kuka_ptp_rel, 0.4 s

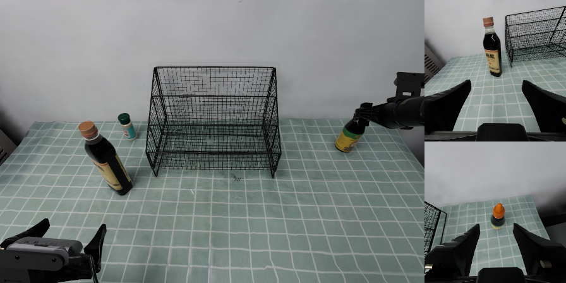R joints -14 94 -64 9 19 -11, 447 -388 172, 70 -11 -71, -16 -99 0, 66. L joints -1 1 1 -2 23 8, 173 293 145, 94 -1 -35, -6 -99 -14, 100. Camera 10 23 553, 69 1 -73, 0 -100 -2

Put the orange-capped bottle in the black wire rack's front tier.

R: PTP_REL {A1 -0.07, A2 1.39, A3 -1.38, A4 0.17, A5 -0.01, A6 -0.21}
R: GRIP(64.8)
